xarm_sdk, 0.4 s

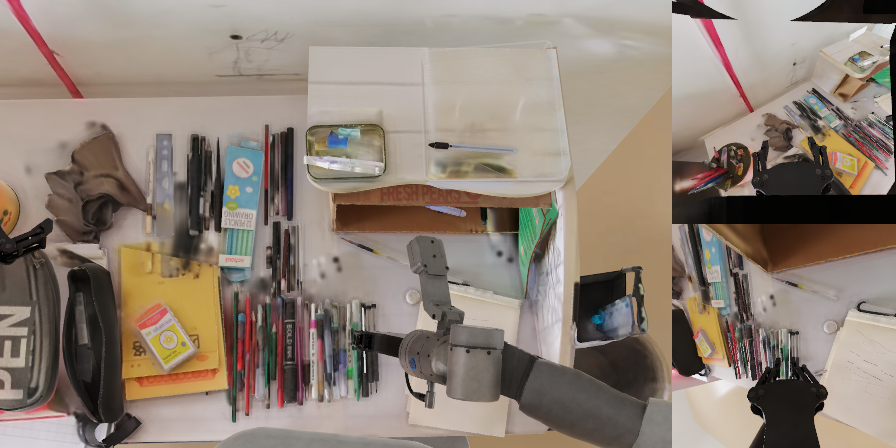R 279 -8 36, 18 44 -88, 12 -90 -43, 17. L 356 425 207, 73 -35 -58, -40 -92 4, 72. Camera 117 15 1159, 27 3 -96, 12 -99 0
right.set_servo_cartesian([279.1, -8.1, 36.1, -154.1, -12.4, 1.8])
right.set_gripper_position(205)
left.set_servo_cartesian([355.9, 425.2, 207.4, 176.1, -54.2, -20.4])
left.set_gripper_position(850)

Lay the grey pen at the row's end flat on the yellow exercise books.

right.set_servo_cartesian([285.5, -6.1, 27.9, -154.1, -12.6, 2.1])
right.set_gripper_position(217)
